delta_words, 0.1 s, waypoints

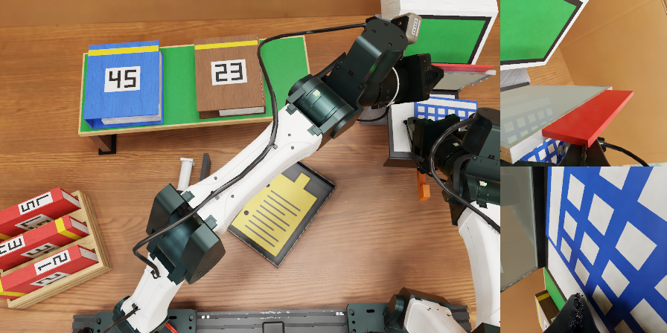R 290 734 345, -23 58 78, 15 81 -56, 0. L 281 595 363, 88 34 33, 46 -81 -37, 0. Camera 931, -2 94 33, 100 2 0

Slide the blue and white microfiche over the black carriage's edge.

R right 11 up 24 away 3 tipaway 2 cw 2 L up 1 tipaway 0 open 1
